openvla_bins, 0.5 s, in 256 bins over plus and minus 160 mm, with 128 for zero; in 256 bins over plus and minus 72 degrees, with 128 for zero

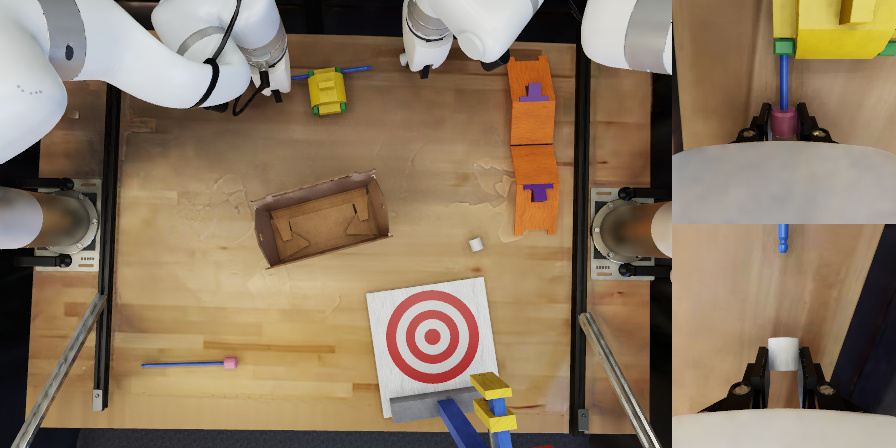R 144 -312 814, 1 0 100, -15 -99 0, 21. L -107 -276 837, 4 2 100, 14 99 -3, 21. Camera 860, 0 -3 -100

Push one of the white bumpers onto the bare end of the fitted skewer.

89 131 141 120 79 130 0 128 128 128 128 128 128 0
